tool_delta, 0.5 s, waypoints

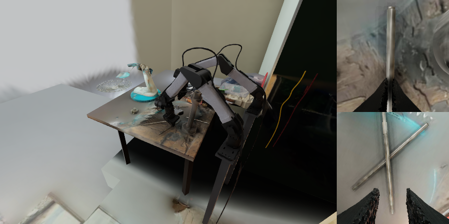R 90 553 1062, -28 96 0, -2 0 100, 35. L 34 631 796, 19 97 17, 71 -2 -70, 7. Camera 645, 0 55 84, 100 0 0

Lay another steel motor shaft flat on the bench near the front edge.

R481498557504495491501 L501496495501500500493
